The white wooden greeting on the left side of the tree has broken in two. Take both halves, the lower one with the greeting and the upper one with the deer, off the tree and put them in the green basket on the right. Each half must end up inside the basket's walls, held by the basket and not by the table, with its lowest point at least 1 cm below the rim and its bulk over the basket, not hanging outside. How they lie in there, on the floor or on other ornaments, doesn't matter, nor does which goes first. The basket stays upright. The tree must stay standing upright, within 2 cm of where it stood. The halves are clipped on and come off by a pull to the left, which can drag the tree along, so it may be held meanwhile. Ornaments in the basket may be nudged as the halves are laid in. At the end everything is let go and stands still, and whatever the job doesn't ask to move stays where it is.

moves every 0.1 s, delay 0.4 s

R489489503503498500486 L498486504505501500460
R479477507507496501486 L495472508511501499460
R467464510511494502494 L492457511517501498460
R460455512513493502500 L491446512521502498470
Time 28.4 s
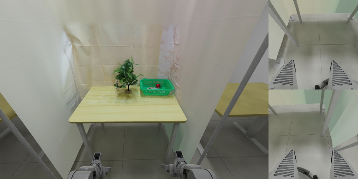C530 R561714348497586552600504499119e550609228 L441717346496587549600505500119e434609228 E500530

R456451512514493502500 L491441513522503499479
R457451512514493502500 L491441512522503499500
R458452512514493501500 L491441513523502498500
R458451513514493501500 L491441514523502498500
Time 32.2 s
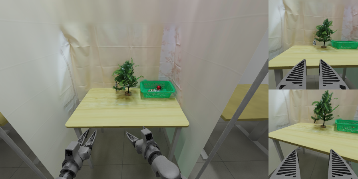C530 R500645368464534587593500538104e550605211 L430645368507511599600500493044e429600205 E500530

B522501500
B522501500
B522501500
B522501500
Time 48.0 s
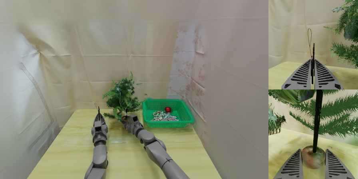C530 R481662412456533583588499547078e539603263 L431645406472499596596504528008e439610250 E500530

L502503499
L502503499
L501502500
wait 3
R500501500500500500523 L498501485497503504493
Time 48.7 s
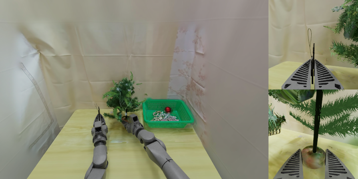C530 R481662412456533583588499547078e539603263 L432646406472499596596504528008e439610249 E500530

R500501500500500500523 L495500470495505507493
R500500500500500500517 L496503449492507513493
L500503437491509516493
R506495489 L508505431490510517493
R512491476 L515505431490510518493
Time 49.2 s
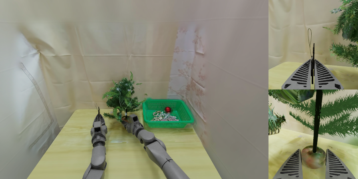C530 R481662412456533583588499547097e539604262 L431645401476501597597509524008e436609240 E500530

R521490459 L525506435491511519493
R526487448 L534507438491512519493
R529487442 L543506445490513519493
R529487441e529505440 L548505451491514519493
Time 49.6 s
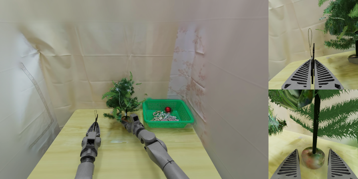C530 R483658409456532584588500547099e542605255 L433644376487508599594534509008e428603215 E500530

R534490444498502500500e528500442 L554502462492514519493
R538492448498503500500 L559500470492515520493
R547497456499506499500 L560494485494515519493
R552501463499509499500 L560490496496514518493
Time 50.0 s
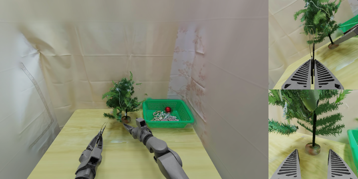C530 R494650389456532584588500547099e550609234 L450645354502518598581558488008e422594198 E500530

R556504470499511500500 L558484511498513518493
R557505475499512501500 L555479522499513517493
R558506478499513500500 L551474532501511515493
R558505478499513500500 L548471538503510515493
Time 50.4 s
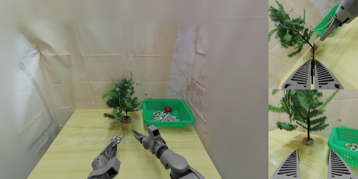C530 R513646372464533587592499539099e557606214 L476644346517530594556575466008e421592197 E500530

R552505480500511501500 L545470545503509514493e516528567
R547504482500510501500 L543471549503509513493e518523573
R533504487499508501500 L540471553504508513493
R521502491499505500500 L541473554503508512493
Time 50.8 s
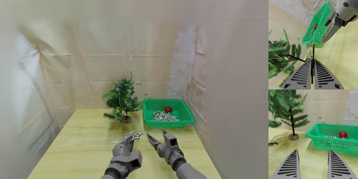C530 R538648363480533592598499521099e558601201 L499637354526537589530585456008e425601213 E500530

R510500496 L542477556501507511493
R503500498 L544480557500507510493
L544485557499507509493
L543489558498507509493
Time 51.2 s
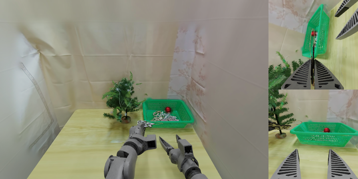C530 R553649358490534594599500510099e558598195 L517631372530542586508588454008e434608240 E500530

L541492553497507508493
L538493547496506507493
L527493534498504505493
L519491525499503503493
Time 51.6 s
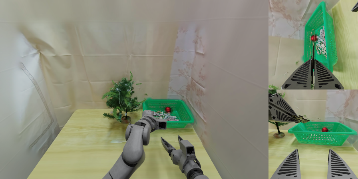C530 R554649357491534594600500510099e558597194 L533629393532550581491586450008e446605267 E500530

L511495513
L504495506
L502497501
L501498501
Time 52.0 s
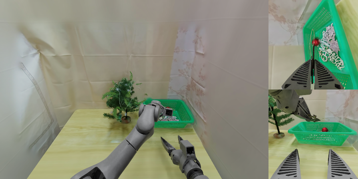C530 R554649357491534594600500510099e558597194 L544629406533556576482583447008e455597285 E500530

L501498501
L501498501
L501498501
L501498501
L501498501
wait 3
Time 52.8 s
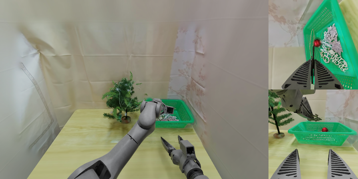C530 R554649357491534594600500510099e558597194 L545628408533556576481583447008e457595287 E500530

hold
L501512505498500501493
L502523510497501502493
L503531516496501502493
L504536519495500503493
L504530516496500502493
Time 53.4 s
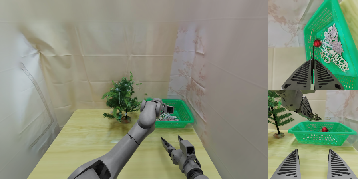C530 R554649357491534594600500510099e558597194 L546630408533558575481582446008e458593289 E500530

L504521512498501501493e505483517
L503517509e502486514
L497514511
L498513508
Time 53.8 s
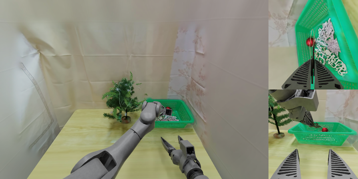C530 R554649357491534594600500510099e558597194 L547644414531563571478577440008e460589294 E500530

L502513504
L502507502
hold
L500498501
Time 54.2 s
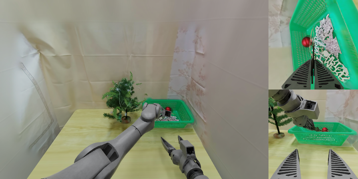C530 R554649357491534594600500510099e558597194 L548651417531564570477577440008e462584298 E500530

hold
L500499501500500500535
L500500501500499500535
L500500500500499500526
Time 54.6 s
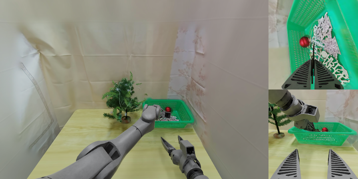C530 R554649357491534594600500510099e558597194 L548652417531564570477577440008e463584298 E500530

L499499501500500500505
hold
hold
hold
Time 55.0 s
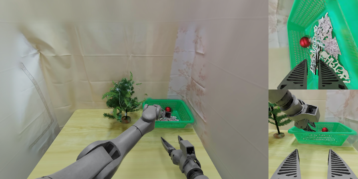C530 R554649357491534594600500510099e558597194 L548652417531564570477577440040e463583298 E500530

L497494494
L494488488
L491487484
L490487483
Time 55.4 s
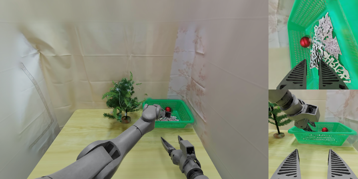C530 R554649357491534594600500510099e558597194 L548652418531564570477577440041e463584298 E500530

L489478479502499500500
L487470475503499499500
L486469473503499499500e476515485
L486470474503499499500e478511488
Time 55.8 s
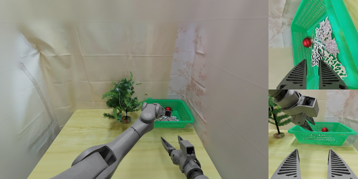C530 R554649357491534594600500510099e558597194 L546645413532564570477577440041e458588294 E500530

L487478483503499499500
L491486488
L495496492
L498500497
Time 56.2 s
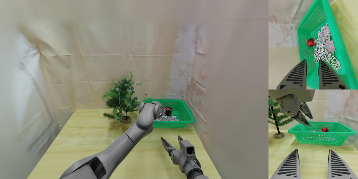C530 R554649357491534594600500510099e558597194 L542631403533560573479580444041e452593290 E500530

L498503499
L498502499
L498502499
L498502499
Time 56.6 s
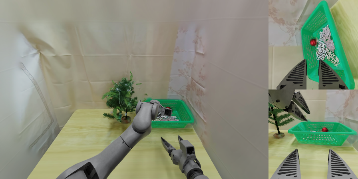C530 R554649357491534594600500510099e558597194 L541627400533559574479581445041e448595288 E500530

L498503499
L498503499
hold
hold
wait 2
